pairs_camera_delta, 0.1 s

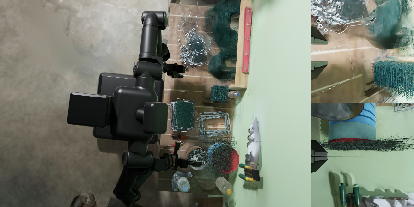R 274 376 1855, 100 7 3, 3 0 -100, 2. L 178 -202 1984, 66 13 74, -18 98 -1, 30. Camera 2085, 1 0 -100

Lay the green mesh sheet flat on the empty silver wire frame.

R: position x=-9 y=-10 z=-23 rotation rx=-0.1 ry=+0.5 rz=-0.1 grip=-2 | L: position x=+0 y=+0 z=+0 grip=+1
